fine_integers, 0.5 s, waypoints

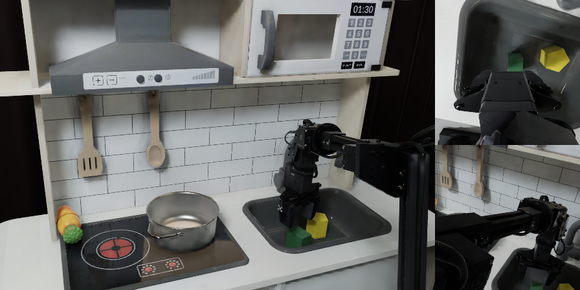R 350 -101 16, 2 2 -100, 21 -98 -1, 45. Camera -199 326 419, 84 -40 -37, -41 -91 4
35007,-10144,1626,-31071,-3351,-268,4533

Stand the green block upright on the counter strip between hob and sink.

35591,-11799,553,-31055,-3964,-96,4662
